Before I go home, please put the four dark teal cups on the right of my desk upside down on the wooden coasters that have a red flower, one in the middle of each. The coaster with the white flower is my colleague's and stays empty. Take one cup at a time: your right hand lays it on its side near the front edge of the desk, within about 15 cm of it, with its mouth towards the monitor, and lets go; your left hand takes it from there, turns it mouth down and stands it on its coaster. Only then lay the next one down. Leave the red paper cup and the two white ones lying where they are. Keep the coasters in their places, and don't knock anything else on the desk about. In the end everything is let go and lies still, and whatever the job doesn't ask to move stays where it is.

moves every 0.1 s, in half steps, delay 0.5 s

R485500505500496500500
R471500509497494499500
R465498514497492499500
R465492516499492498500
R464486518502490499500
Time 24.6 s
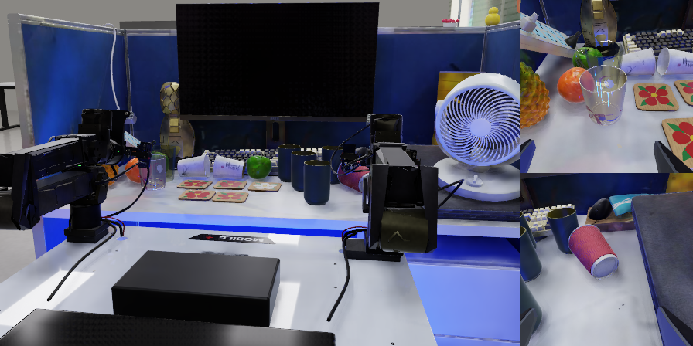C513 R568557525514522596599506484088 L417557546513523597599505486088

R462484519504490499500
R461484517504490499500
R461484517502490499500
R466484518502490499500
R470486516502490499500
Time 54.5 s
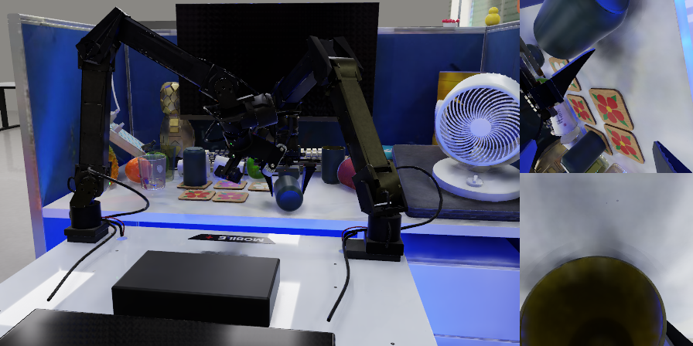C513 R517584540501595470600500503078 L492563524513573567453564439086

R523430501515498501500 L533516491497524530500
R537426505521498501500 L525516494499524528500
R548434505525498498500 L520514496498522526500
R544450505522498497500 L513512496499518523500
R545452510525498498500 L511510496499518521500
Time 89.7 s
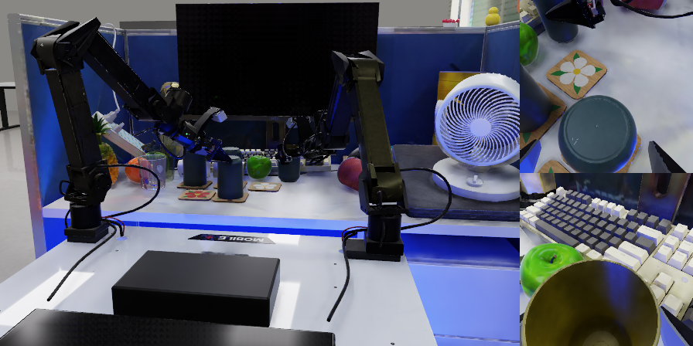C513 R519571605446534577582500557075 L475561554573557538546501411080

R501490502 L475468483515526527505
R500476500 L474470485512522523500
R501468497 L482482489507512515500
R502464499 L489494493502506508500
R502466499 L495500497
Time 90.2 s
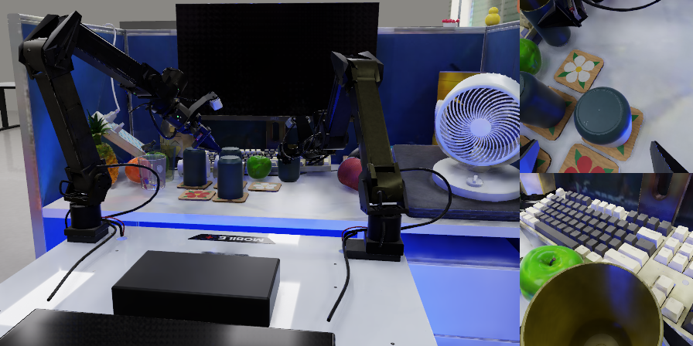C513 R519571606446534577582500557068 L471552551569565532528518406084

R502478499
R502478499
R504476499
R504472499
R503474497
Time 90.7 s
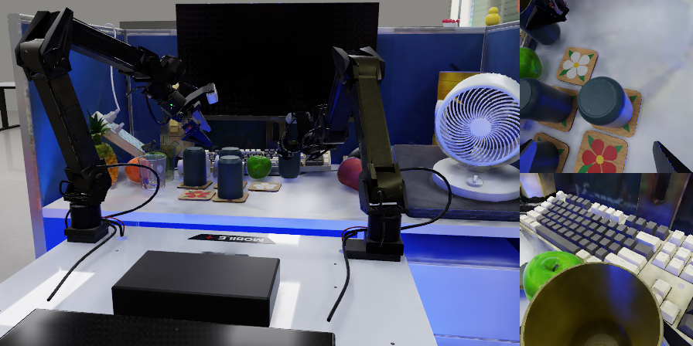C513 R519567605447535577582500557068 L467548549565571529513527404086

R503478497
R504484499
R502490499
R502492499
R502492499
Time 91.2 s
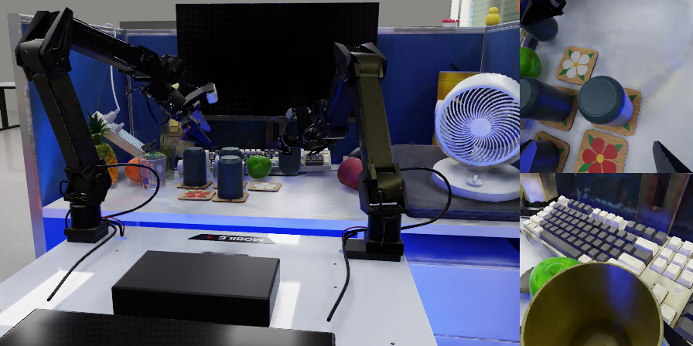C513 R519564605447535577582500557068 L467547549565571528513527404086

R502490499
R500490500
R500492500
hold
hold
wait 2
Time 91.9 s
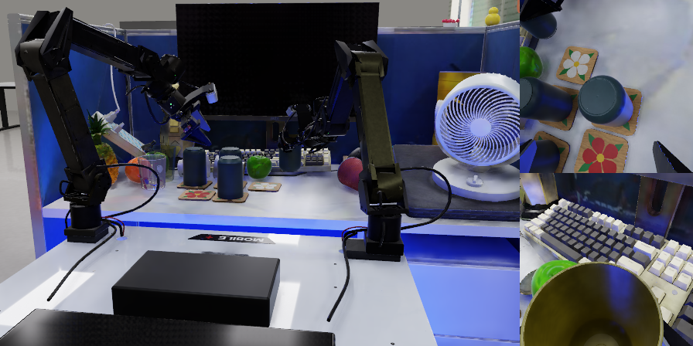C513 R519562605447535577582500557068 L467547549565571529513527404086

hold
R503490491491502499490 L503504491503502503500
R506482479482506495490 L505508482504506507500
R508480460470510491490 L506512475508512512500
R507486445462514487490 L504514473509514516500
R501500432455514485490 L504514473509514516500
R500510429453516486490 L504514473508514516500
R501520426453516486490 L505514475508516518500
R501520426453516486490 L505514475510516518500
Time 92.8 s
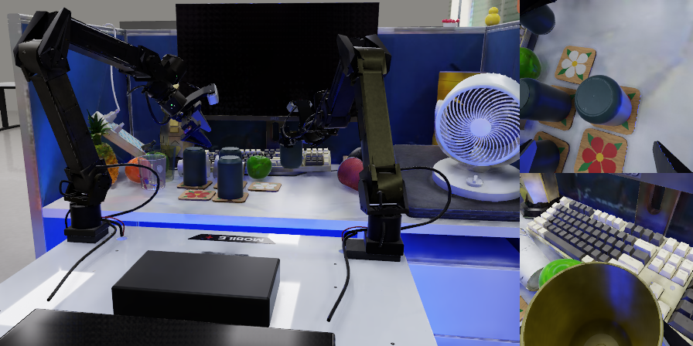C513 R521558601450543575584502555068 L468548547563572529509530405086

R500522424453516484490 L507512477510516518500
R500522424455516483490 L507510477509514516500
R500524422455516483490 L507512477509514516500
R500524424455516485490 L508512479509514516500
R500526424455516485490 L508512479510516518500
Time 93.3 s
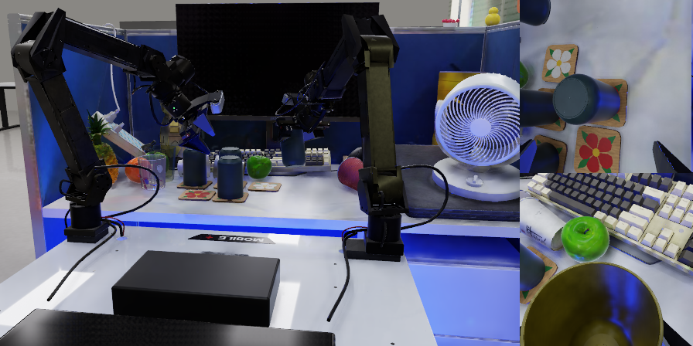C513 R520557586461568562589509546068 L469551542557578527494536407086

R502530423453516484490 L510512478510516518500
R502536422452516482490 L510512480510514518500
R502538422452516482490 L511512482509514516500
R502538423452516482490 L514512479509514516500
R502538423452516482490 L520514477509514516500
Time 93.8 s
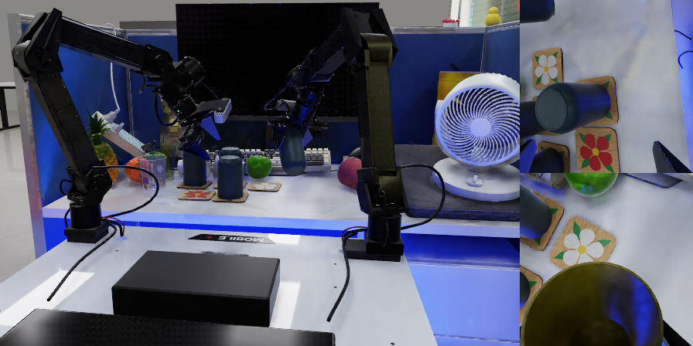C513 R519560568476590537594512532068 L471553536549583526476542412086

R504542423454514481490 L522514476510514518500
R503544425454514481490 L522514478510514518500
R503548438452514482490 L523512482512514517500
R503550446451514480490 L523514482511514515500
R505548458459512484490 L524514484509514516500
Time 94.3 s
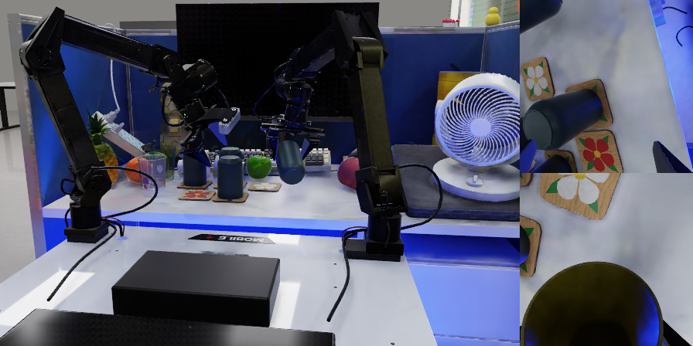C513 R517565554487599510597511519068 L474556531542587527461544419086

R506544467464510487490 L527512485509514516500
R505536477478506490490 L527512487510514518500
R506532481485504492490 L527512487512514517500
R508524485492502494490 L527512487512514517500
R506524487492502496490 L528510489510514518500
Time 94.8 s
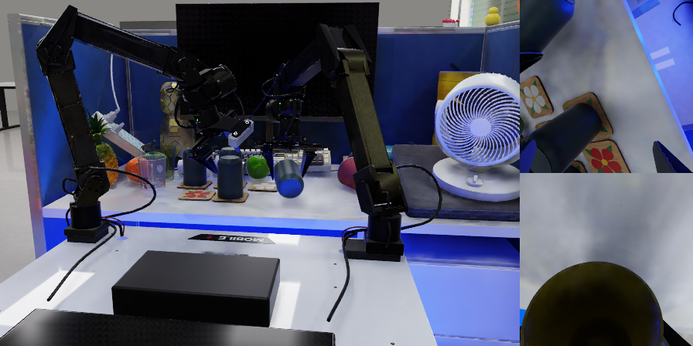C513 R517576541499597476600503506068 L481559526533590529445544429086

R506518487492502496490 L527510491510514518500
R506514487492502496490 L527512491510514518500
R506508487492500496520 L527512491510516518500
R506506487492500496520 L527510493512516517500
R508504487492500496515 L528508495512514517500
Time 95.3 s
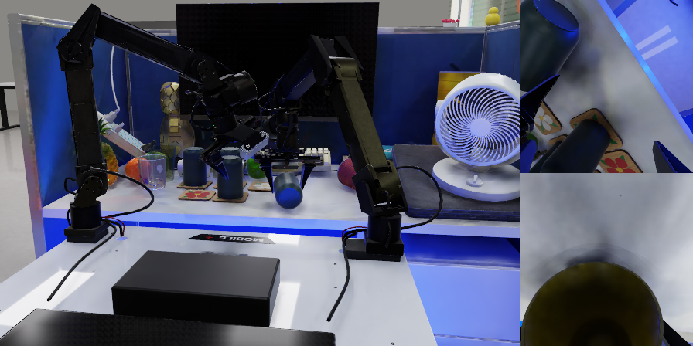C513 R516582540500595469600501504068 L489562523526591532431541440086

R508504487492500494500 L528508495512514517500
R507488489494500496500 L526510496511514520500
R506472494 L526510496511516520500
R515448501508500499500 L526508496511516520500
R525430505517500501500 L526508496513516519500
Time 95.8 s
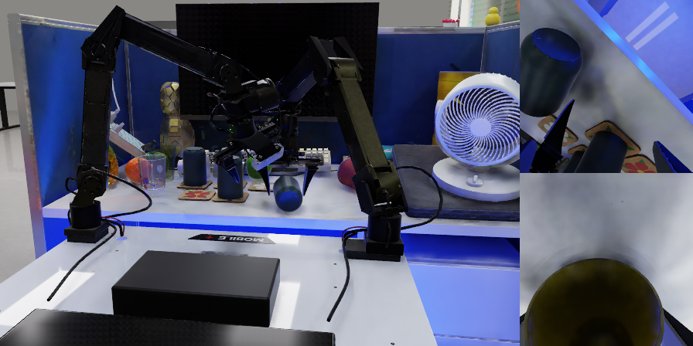C513 R516583540500595469600501503085 L496564521519591536421536451086

R538426507525498500500 L524506496512514517500
R549434507527498498500 L520506498509512516500
R543448509525498498500 L515504499508510512500
R544452513527498499500 L513504500509510514500
R551452515527496499500 L513504500509512514500
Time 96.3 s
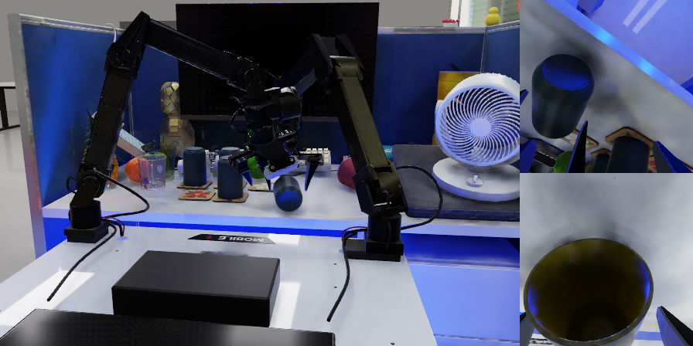C513 R518578539500595469600501503087 L504566520512590541411528464086

R547454516525496500500 L510504499509510514500
R552456517527496499500 L508502499509510514500
R556456515529496499500 L511502501509510514500
R554458516527496498500 L509502501509510514500
R554460518527498498500 L504502501509510514500
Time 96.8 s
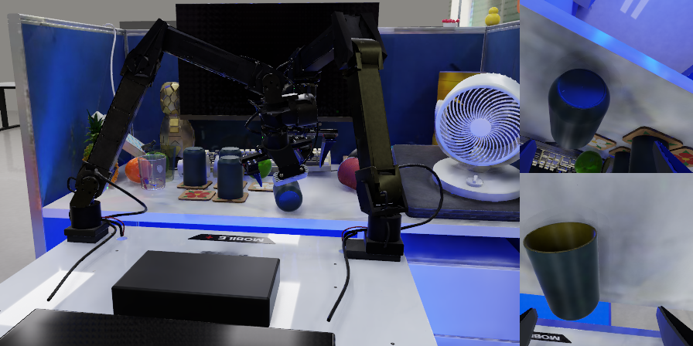C513 R528562540498599490600502503087 L511568519507589546405521475086

R556460517527496499500 L504500501509512516500
R554460518527496499500 L504500501509510514500
R545466517525496500500 L503500501508510512500
R537474515523496499500 L500500500508510512500
R530476513521498499500 L500500500508508510500
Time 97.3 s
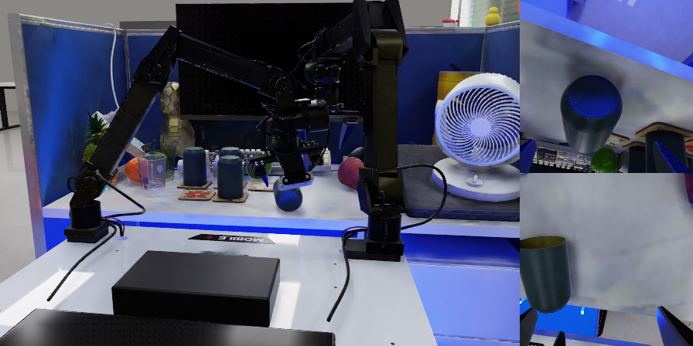C513 R539553543498600508600502504087 L514569519504587550403514482086

R525480513519498500500 L500500500506506511500
R518484511515498501500 L498498501505506509500
R514486512513496500500 L498498501504504507500
R512488511513498500500 L498498501506504506500
R511488509513498500500 L498500501506504506500
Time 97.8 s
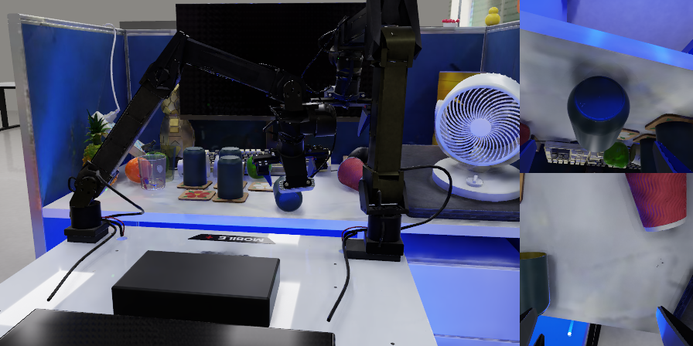C513 R551545546497597526600501505087 L516569519501585553401507490086

R513486508513498500500 L498500501504504507500
R512486511513498500500 L498498501504504507500
R508490510509498501500 L496498501504504507500
R502494508506498500500 L496498501504502505500
R500496506 L496498501
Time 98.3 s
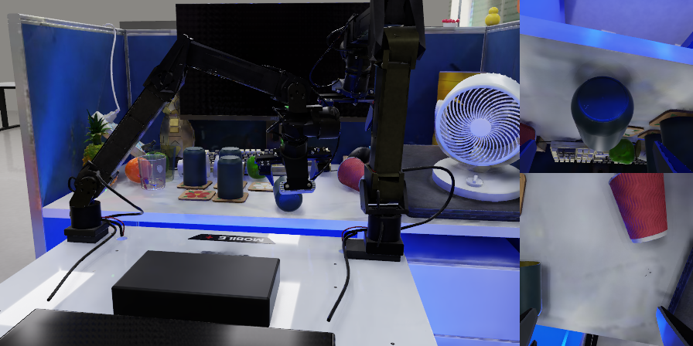C513 R555542547497594534600501506087 L517570519500583555400504494086

R500496506 L494498502
R502496506 L496498499
R502496506
R499498504
hold
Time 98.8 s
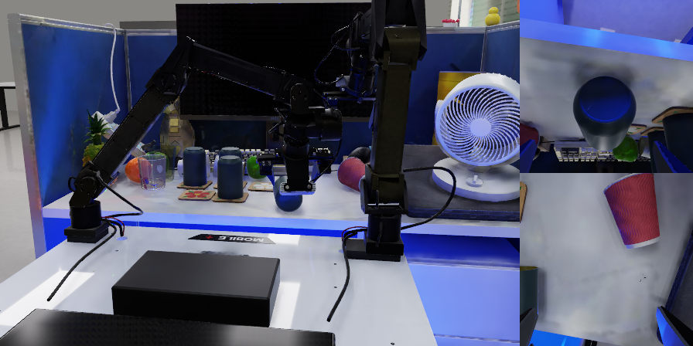C513 R557541547496592538600501507087 L518570519499583556400501496086

hold
hold
hold
L497514511
L497526524
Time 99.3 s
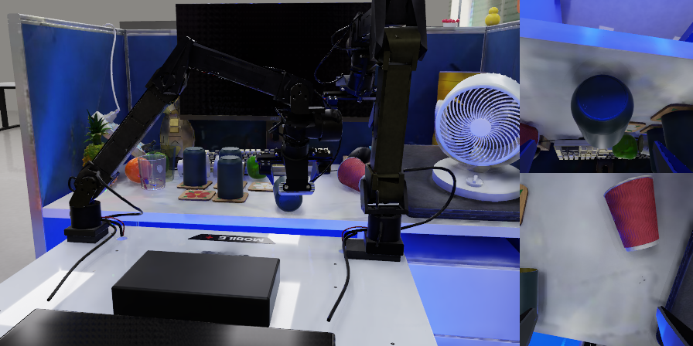C513 R557541548496592540600501507087 L517569519498582557400500496086

L499530530
L502530533
L503532528
L503532528
L503534528
L503534528500504500500
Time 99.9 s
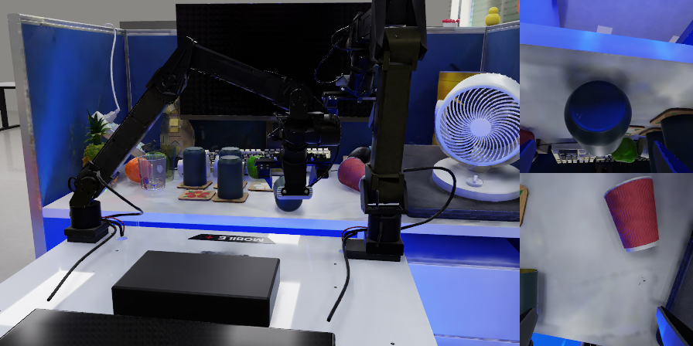C513 R557541548496592540600501507087 L516573521497582557400499496086

L503528522
L503520516
L504512507499502498467
L503508503499500498467
L503506501497500499479
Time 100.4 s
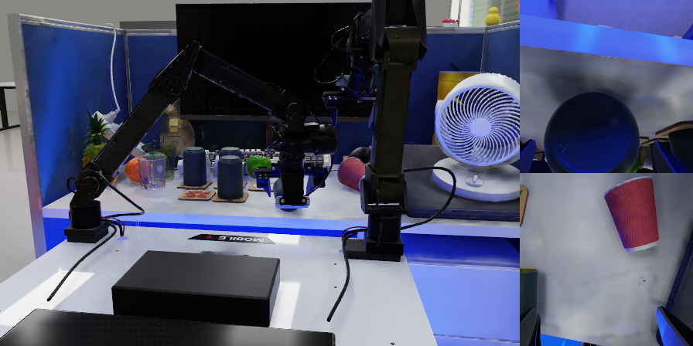C513 R557540548496592540600501507087 L516581529497582557400500496086

L503504501497500499488
L503504501497500499488
L503504501497500499488
L503490501
L501476502
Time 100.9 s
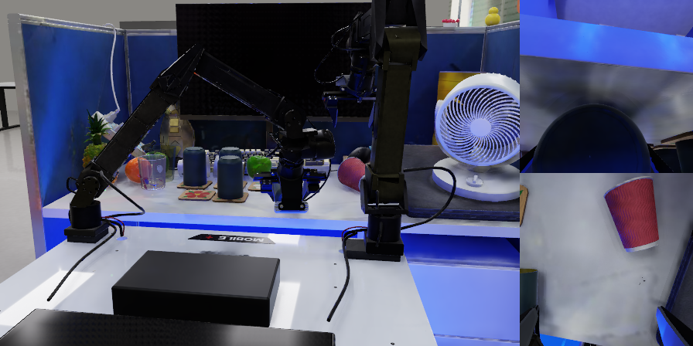C513 R557540548496592540600501507087 L516583531498582558400500497067

L496464501498494494490
L494454502498488486490
L495446504496478474490
L495446504494470468490
L491452505494472470490
L489454504494476477490
L494468502497486484490
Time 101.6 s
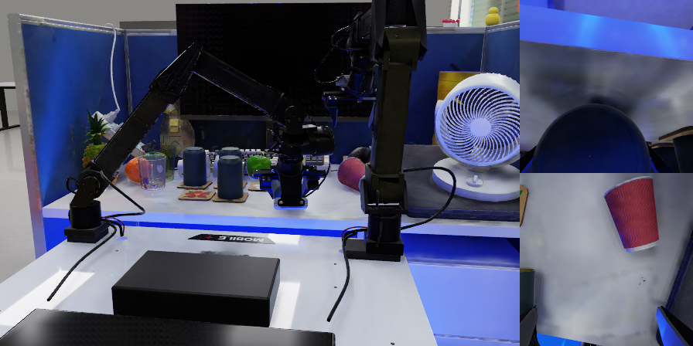C513 R557540548496592540600501507087 L515581531498583556400501495067

L498482501499492492490
L502490499
L502492499
L502492499
L502492499
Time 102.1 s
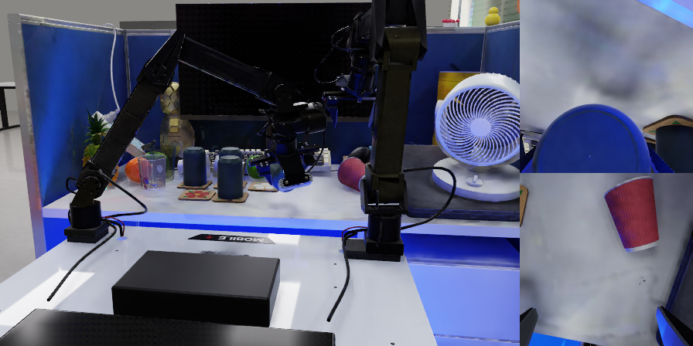C513 R557540548496592540600501507087 L513570532504585553405519476067

L502492499
L502494499
L501496502
hold
hold
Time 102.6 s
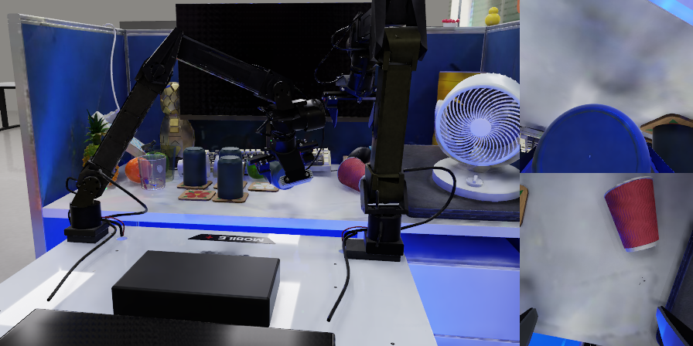C513 R557540548496592540600501507087 L513570532504585553405520475067

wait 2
L496486501498494492490
L490472501493488485490
L480452502488480477490
L468444504485476473490
L459440505482472472490
L456440506482472472490
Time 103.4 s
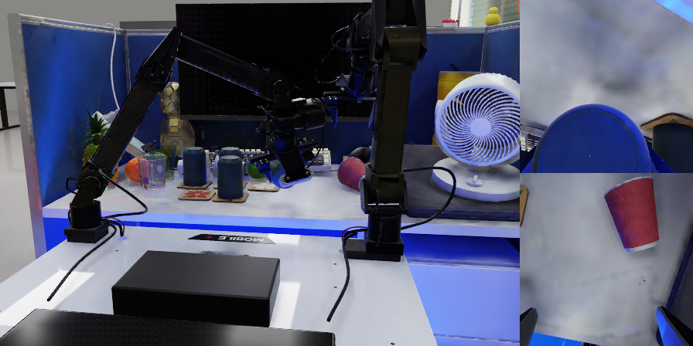C513 R557540548496592540600501507087 L513569532505585553406522474067

L451446510482472472490
L447448511482474470490
L444454516482474470490
L445458518482474470490
L444468521482474470490
